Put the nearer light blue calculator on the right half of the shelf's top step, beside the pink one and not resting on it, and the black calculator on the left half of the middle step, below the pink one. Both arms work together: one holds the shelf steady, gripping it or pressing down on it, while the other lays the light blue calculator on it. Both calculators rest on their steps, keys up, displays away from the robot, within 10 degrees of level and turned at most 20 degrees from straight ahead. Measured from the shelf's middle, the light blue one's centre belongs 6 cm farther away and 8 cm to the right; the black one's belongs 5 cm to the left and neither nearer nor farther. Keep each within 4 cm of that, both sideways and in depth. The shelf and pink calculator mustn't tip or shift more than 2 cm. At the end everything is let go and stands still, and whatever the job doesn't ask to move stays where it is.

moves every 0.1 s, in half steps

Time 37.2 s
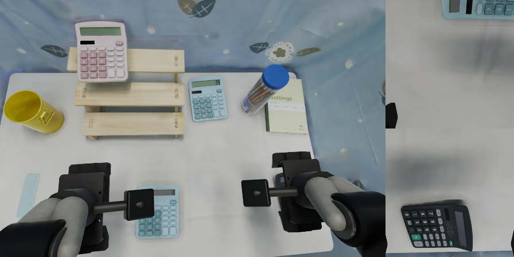C573 R559610253501600502495498600089e616524204 L468609247499600504507504400089e417523187

R486506499498502502460 L502506496504500500460
R470512498498506506460 L509510491508502497460
R448522499497510510460 L513518483514504495467
R436530498495514512460 L514526475518506495487e499488480
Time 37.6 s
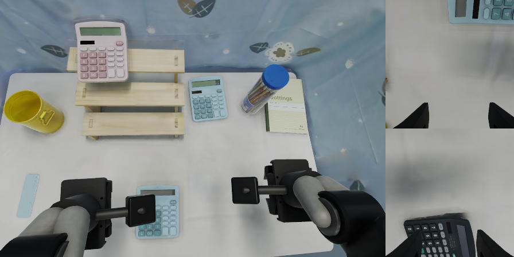C573 R551612253496600500499500600031e615529207 L469612246501599512505512401042e416523185

R432530497495512512461e473546544 L514526473518506495500e503486482
R434530498495512512477e471546542 L515520481518506495500
R434528500497514510500 L511516491524504494500
R430528503497514512500 L518526475520506493500
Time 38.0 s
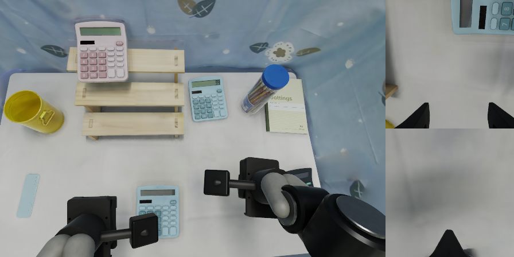C573 R538617253486599499508502600000e610540215 L471617242505596527503527404042e416523182

R453526493495508508500 L514522475510504495500e504492496
R456524495495510508500 L511518483512504495500e506490502
R444526502495514508500e467552522 L512514495522506495500
R430534499495514512500e459562523 L517520487524506494500
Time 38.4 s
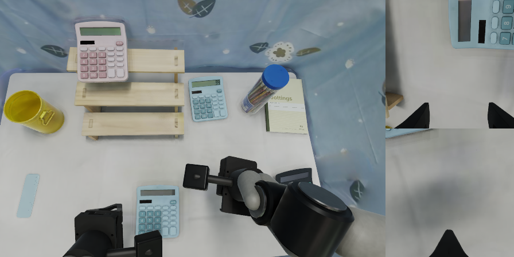C573 R527622253479598497515506599000e605551219 L474620239510592538501538408042e417523180

R451522493497508508500 L513522479512504497500
R456522495497510508500 L511522481512504497500
R446526502495514508500 L513522483520506495500e505510508
R430532497493514513500 L516530471518506493500e505516510
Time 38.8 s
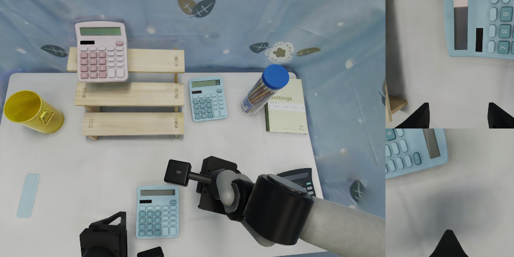C573 R516626254471596497522510597000e598562220 L475625234512587548501548412042e416526180

R449524489495508508500e468536506 L513520483510504495500
R453524493495510508500e470532504 L516512495516504495500
R444526504497512510500 L519520483520506495500
R428532501495514514500 L518532471520508493500
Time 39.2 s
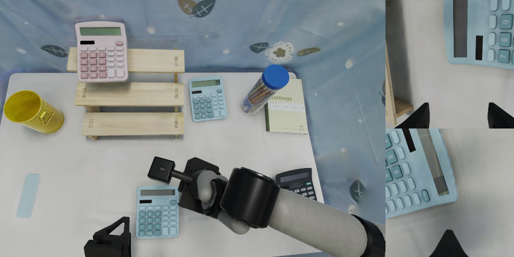C573 R507630254466594497528513595000e592570221 L477628233515580558500558419042e417530181

R451522491495508510500 L517522479512506495500
R464528494497508508500 L517520481512504495500
R466536502497510508500e480522493 L519520481518506495500
R464542498497512510500e480522493 L516526473516504493500
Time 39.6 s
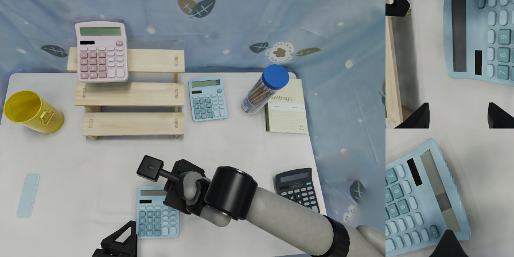C573 R498637254458591497534519592000e586578218 L480632231521570568499570428042e416539179

R472532494497508508500 L510526467508502495500
R481526491496504506500 L514526465506502494500
R488524495496504504500 L514520473510504493500
R492520495 L514518475510504495500
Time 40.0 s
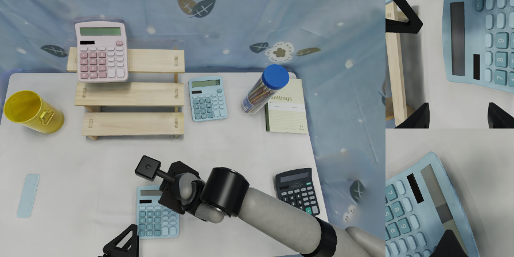C573 R494642253454589497537522590000e585580217 L480636229523563574499576435042e414548171

R494516496 L516520467504502496500
R494512498500502502500 L514514477504502494500
R494512496 L511508485504502496500
R498510496 L511510481502502496500
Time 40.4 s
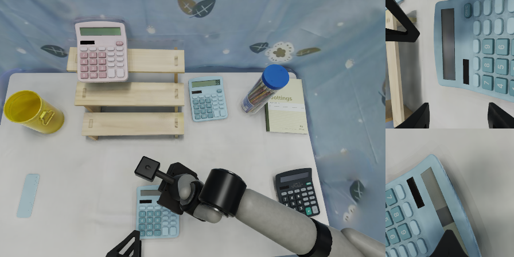C573 R493643253453588497537523590000e584581216 L482638225525560576500579438042e414554165

R500506500 L511508485504502496500
L511506489506502496500
L513508483
L511506485
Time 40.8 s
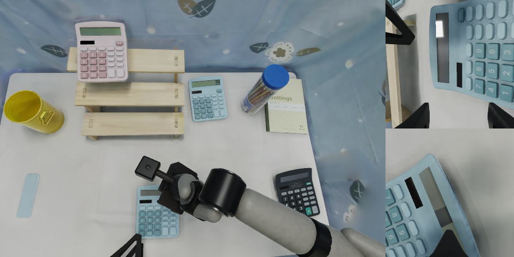C573 R493644253453588497537523590000e584581216 L482640224526558577501580440042e414557161

L508498495
L504496502
L504496502
L504498502
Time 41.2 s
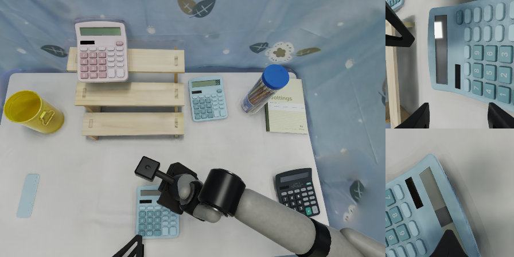C573 R493644253453588497537523590000e584581216 L483640223527558577501580440042e414557161

L504498502
hold
hold
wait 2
R500504500
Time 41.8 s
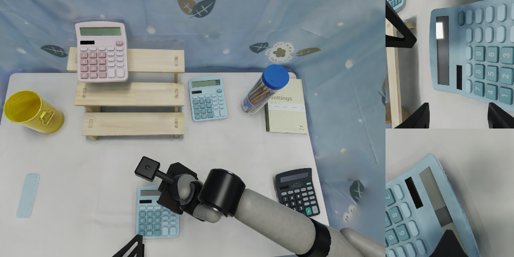C573 R493644253453588497537523590000e584581216 L483640223527557577501580440042e414557161

R502508498
R502508498
R504508498
R504510500
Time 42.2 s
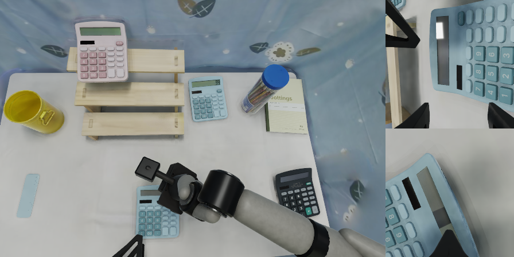C573 R493645253453588498537522590000e584582216 L483640223527557577501580440042e414557161

R504512498
R504510496
R504508496
R502510496
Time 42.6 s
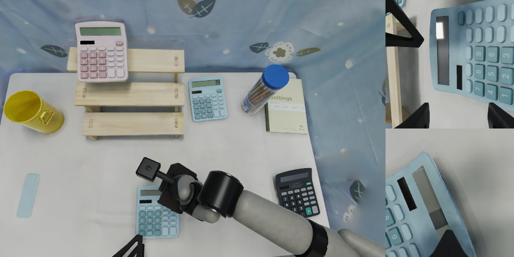C573 R494647253453588499538522590000e584582216 L483640224527557577501580440042e414557161

R504512496
R502508494
R502508496
R502510498
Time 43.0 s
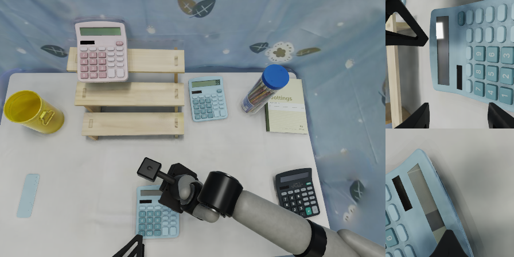C573 R494649253453588499538521590000e584582216 L483640224527557577501580440042e414557161

R502512500
R500508498
R500506498
R496506500
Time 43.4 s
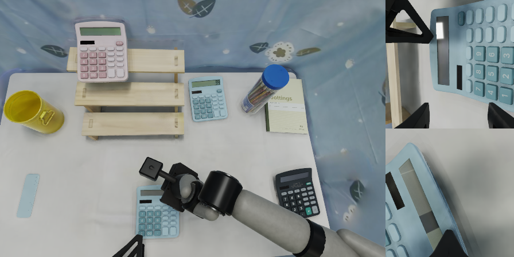C573 R495651254453588499538522590000e583582216 L483640224527557577501580440042e414557161

R498508502
R498506500
R498506500
R498508500
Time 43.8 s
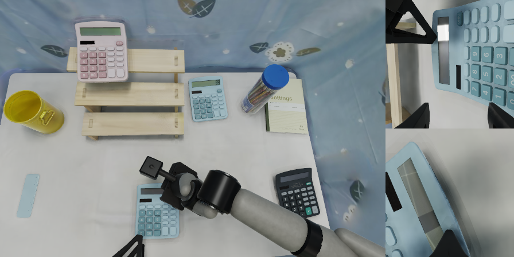C573 R494653254453588498538522590000e583582216 L483640224527557577501580440042e414557161

R500508500
R498506498
R498506500
R498508500
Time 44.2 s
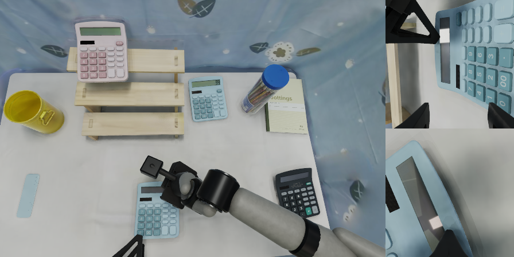C573 R494654255453588498538522590000e582582216 L483640224527557577501580440042e414557161

R498508502
R498504500
R498504500
R498506502
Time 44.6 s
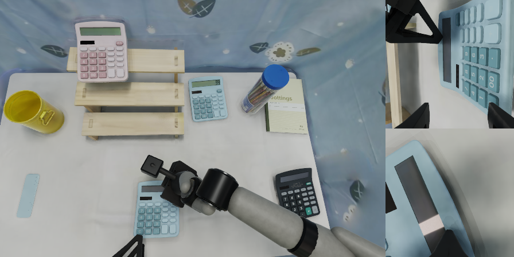C573 R494656256453588498538522590000e582583216 L483640224527557577501580440042e414557161

R498508504
R498504502
R498504502
R498506502
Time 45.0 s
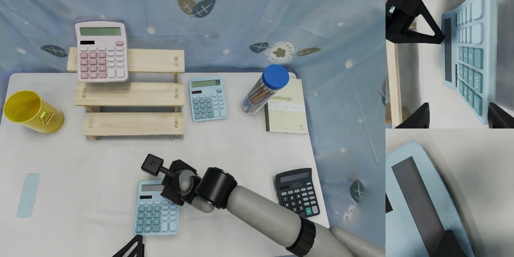C573 R494657256453588498538522590000e581583217 L483640224527557577501580440042e414557161

R500508502
R500506500
R500508500
R500510498
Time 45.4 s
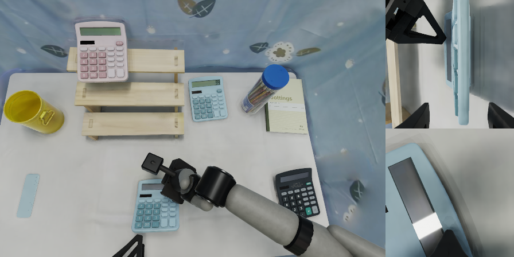C573 R494659257453588498538522590000e580583217 L483640224527557577501580440042e414557161

R502512498
R500500500500500500500
R500500500
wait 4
L507508510500498500494
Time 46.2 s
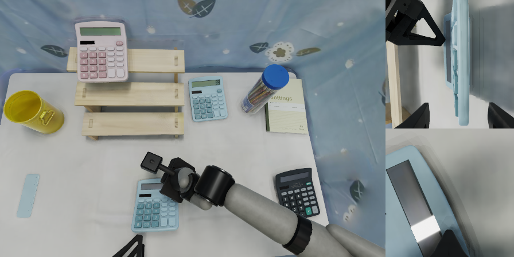C573 R493659258452588499538522590000e580583217 L483640224527557577501580440042e414557161

L515516521500496500494
L516522529
L508524528
L504518526
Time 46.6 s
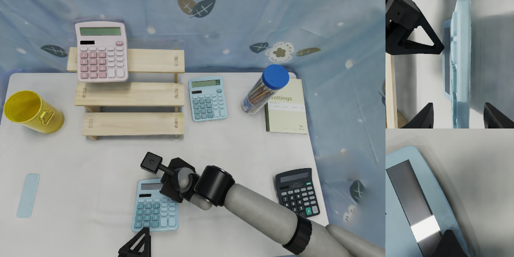C573 R493659258452588499538522590000e580583217 L487643228526557578503580440036e417564159

L504512524502498502500
L501510518
L501510512
L499510514
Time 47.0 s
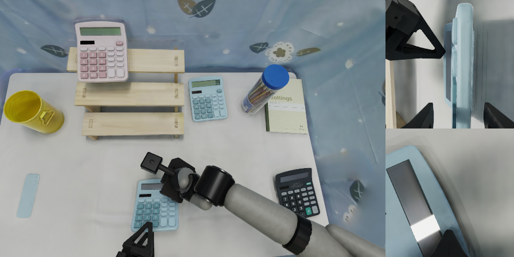C573 R493659258453588499538522590000e580583217 L488645230526557578503580441036e419568158

L499508514
L499508514e503506510
L499508512e503506510
L499508512
